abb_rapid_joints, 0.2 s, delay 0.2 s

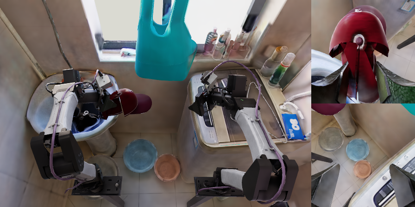R joints -1 71 58 -30 -46 -29, 317 -166 999, 53 70 -47, 77 -63 -6, 87. L joints 13 83 69 -51 59 62, 322 212 987, 41 -78 -47, -89 -46 0, 44. Camera -160 24 1664, 57 -1 -82, 1 -100 1
T_ROB_R: MoveAbsJ [-0.9,70.6,58.4,-30.1,-45.5,-28.8], vmax, fine, tool0;
T_ROB_R: g_MoveTo 86.8;
T_ROB_L: MoveAbsJ [13.3,82.5,68.6,-51.4,58.8,62.0], vmax, fine, tool0;
T_ROB_L: g_MoveTo 44.0;

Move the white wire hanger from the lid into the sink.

T_ROB_R: MoveAbsJ [-2.6,66.1,58.5,-30.1,-31.5,-19.6], vmax, fine, tool0;
T_ROB_R: g_MoveTo 87.0;
T_ROB_L: MoveAbsJ [23.5,74.9,63.0,-48.5,59.2,57.1], vmax, fine, tool0;
T_ROB_L: g_MoveTo 0.0;
